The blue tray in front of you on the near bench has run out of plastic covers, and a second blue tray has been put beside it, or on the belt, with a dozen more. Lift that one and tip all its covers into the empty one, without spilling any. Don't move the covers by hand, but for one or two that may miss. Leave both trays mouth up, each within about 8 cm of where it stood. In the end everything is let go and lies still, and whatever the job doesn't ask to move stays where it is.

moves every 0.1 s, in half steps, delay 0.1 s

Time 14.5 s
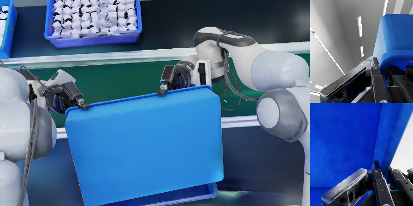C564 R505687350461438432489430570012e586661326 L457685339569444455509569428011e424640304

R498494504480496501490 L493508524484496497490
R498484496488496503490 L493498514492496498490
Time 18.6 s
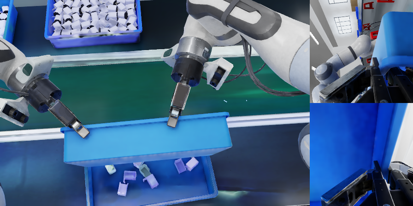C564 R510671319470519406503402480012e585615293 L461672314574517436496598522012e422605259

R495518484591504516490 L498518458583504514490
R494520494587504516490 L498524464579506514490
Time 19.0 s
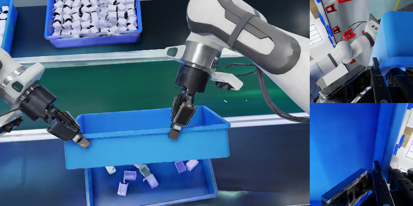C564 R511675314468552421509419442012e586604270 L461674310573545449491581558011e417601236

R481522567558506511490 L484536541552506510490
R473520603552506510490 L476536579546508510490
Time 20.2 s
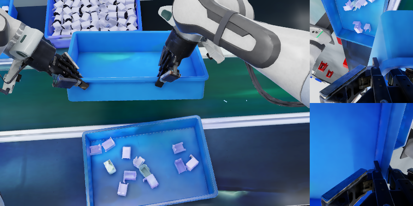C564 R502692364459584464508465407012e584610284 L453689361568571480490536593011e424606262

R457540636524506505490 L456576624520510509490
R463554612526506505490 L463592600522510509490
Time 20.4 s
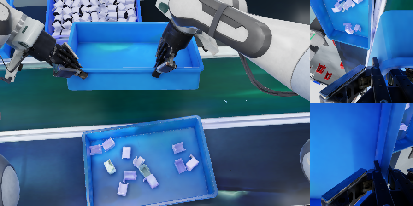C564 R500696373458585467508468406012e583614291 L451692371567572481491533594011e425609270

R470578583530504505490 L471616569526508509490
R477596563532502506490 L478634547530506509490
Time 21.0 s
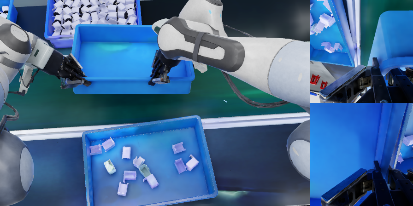C564 R497725379457589483507484401012e580618296 L448721377565575493492516598011e427614278

R493596476536502508490 L494634462532504508490
R493572482528502507490 L494610468526502507490
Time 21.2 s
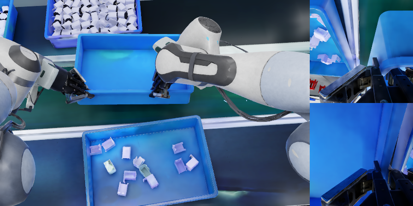C564 R498738374457590489508492401012e580618295 L448734372565576499492509599011e427614278

R488548493520504507490 L491586480518502509490
R486536505514504507490 L486572491514502509490
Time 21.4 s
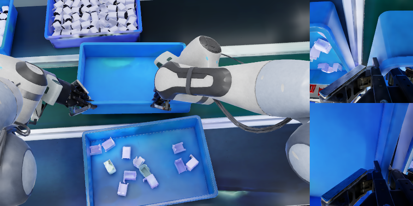C564 R499745369457590493509496400012e579618295 L449742367565576502492505600012e428614279

R481526515510506506490 L486556505510502508490
R481526519506506506490 L485550511510504506490
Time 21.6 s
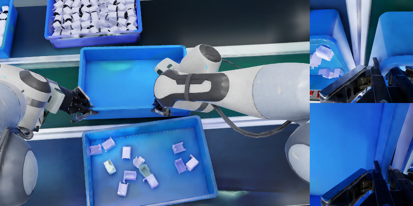C564 R499749367457590494510498400012e579618296 L450747364564576503492503600012e428614279

R481522523506508506490 L485540517508504506490
R481520525506508506490 L485534519508504504490
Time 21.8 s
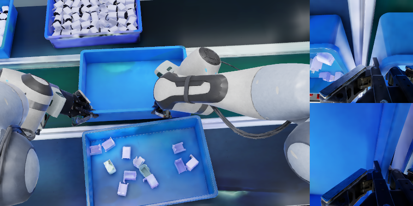C564 R499750366457590494510498401012e579618296 L449750363564577503492503600011e428615280

R483516525506508506490 L487526521508504504490
R483514527506508506490 L487520523510504504490
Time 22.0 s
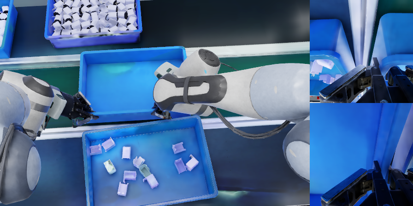C564 R499752366457590494510498401012e579619297 L449752363564577503492503600011e428616281

R485512527506508506490 L489516523508502504490
R485512527506508506490 L489518521508502504490
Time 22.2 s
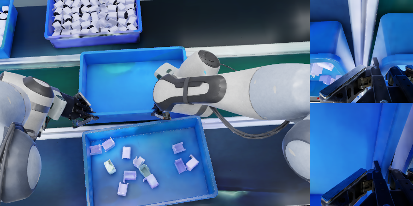C564 R499752365457590494510498401012e579619297 L449753362564577503492503600011e428616282

R485510527506508506490 L489516523508502504490
R485510527506508506490 L489514523508502504490
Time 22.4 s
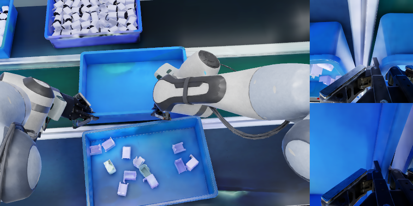C564 R499753365457590494510498401012e579619297 L449753362564577503492502600011e428616282

R485508527506508506490 L489514523506502504490
R485508527506508506490 L489512523506502504490
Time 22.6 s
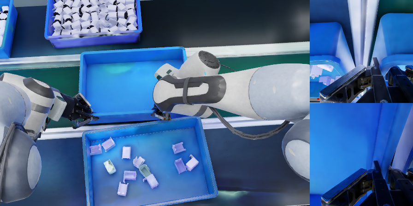C564 R499753365457590494511498401012e579619297 L449753362564577504492502600011e428616282

R485508529506508506490 L489512523506502504490
R485508529506508506490 L489512523506502504490
R485506529506508506490 L489512523506502504490
R485506529506508506490 L489512523506502504490
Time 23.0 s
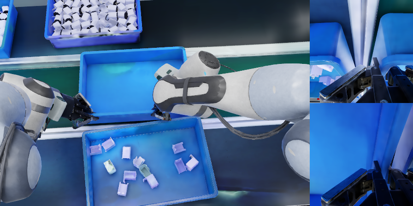C564 R499753365457590494510498401012e579619298 L449754362564577504492502600011e428616282

R485506529506508506490 L489512523506502504490
R487504527504508504490 L491508522504502504490
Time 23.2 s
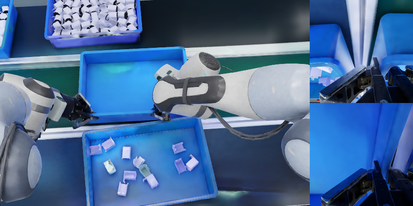C564 R499754365456590495509499400012e578620298 L449754363564577504492501600011e428616282

R491500528504506504490 L495506518
R495496526 L499502514
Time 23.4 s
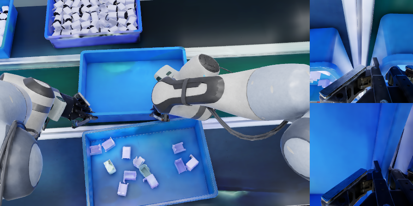C564 R498754366455589496508500400012e578620299 L448755364563577505493500600011e428617283

R500500500500500500490 L500500500500500500490
R500500500 L500500500
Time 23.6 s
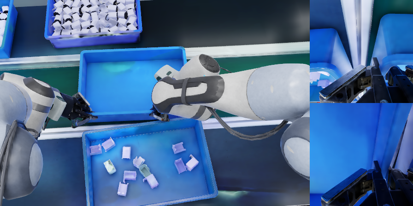C564 R498754366455589496507500400012e578621299 L448755364563578505493500600011e428617283

R500490500
R500490500
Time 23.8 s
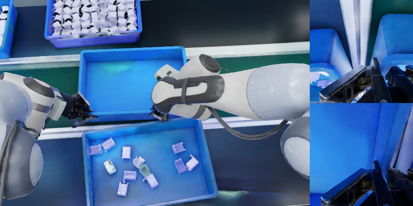C564 R498754366455589497507500400012e579621299 L448755364563578505493500600011e428617283

R500490500500500500522 L500500498500500500523
R500490500500500500522 L500500498500500500523
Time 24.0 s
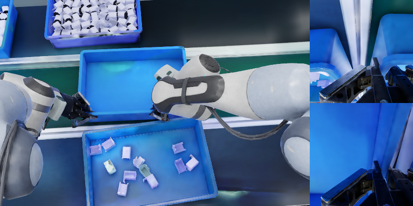C564 R498754366455589497507500400012e579621299 L448755364563578505493500600011e428617283

R500490500500500500522 L500498498500500500523
R498490496498498500513 L510496492498502498512
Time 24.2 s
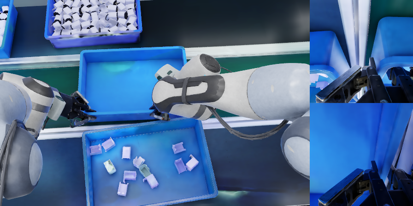C564 R498754367455589498507501400027e579621299 L446755365562578506492499600028e428617283

R491470488 L514478493
R487450481 L514456493
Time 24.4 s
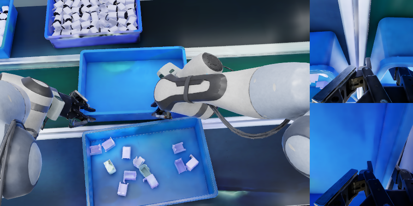C564 R499754369454589498506501400034e579621299 L446755365562578506491499600034e428617283

R491418482 L512422491
R497390480 L511390486
